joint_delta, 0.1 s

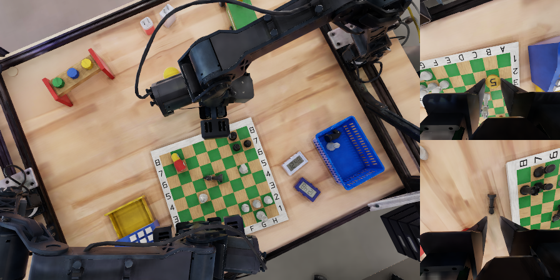R joints -4 122 100 -68 -1 -165, 29 -52 74, 0 0 -100, -94 33 0, 22. L joints -31 129 105 -67 0 75, -225 93 56, 0 0 -100, 29 96 0, 27. Camera -115 16 704, 10 -5 -99, -42 -91 0

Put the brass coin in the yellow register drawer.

R500500500500500500501 L500484494491500501487
